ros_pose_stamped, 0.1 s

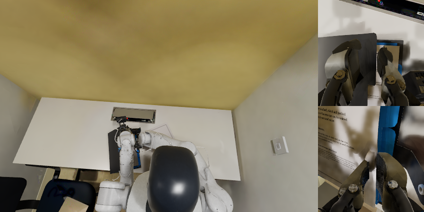R 325 233 43, -6 43 -90, 25 -87 -43, 8. L 438 319 163, 59 28 -76, 29 -95 -12, 20. Camera 75 31 1362, 43 3 -90, 7 -100 0
right_pose: {position: {x: 0.3245, y: 0.2331, z: 0.0427}, orientation: {x: -0.966, y: -0.131, z: 0.003, w: 0.223}}
right_gripper: {position: 0.0081}
left_pose: {position: {x: 0.4378, y: 0.3189, z: 0.1625}, orientation: {x: -0.930, y: -0.119, z: -0.330, w: 0.106}}
left_gripper: {position: 0.0195}

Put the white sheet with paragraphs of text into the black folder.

right_pose: {position: {x: 0.3237, y: 0.2373, z: 0.0388}, orientation: {x: -0.966, y: -0.132, z: 0.001, w: 0.224}}
right_gripper: {position: 0.0026}
left_pose: {position: {x: 0.4377, y: 0.3188, z: 0.1622}, orientation: {x: -0.931, y: -0.118, z: -0.330, w: 0.106}}
left_gripper: {position: 0.0170}
